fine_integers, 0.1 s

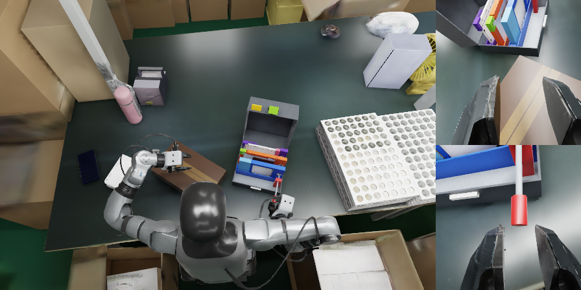R 148 -246 76, 72 -2 -69, -28 -92 -26, 26. L 278 78 238, 15 -82 -55, -95 2 -30, 36. Camera -131 -30 1120, 47 0 -88, -5 -100 -2
14810,-24563,7590,-27157,5507,-11707,2563,27813,7807,23751,15469,-18526,11396,3639

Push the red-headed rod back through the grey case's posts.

14317,-24443,7776,-27188,5569,-11481,2575,27804,7806,23763,15465,-18529,11398,3644
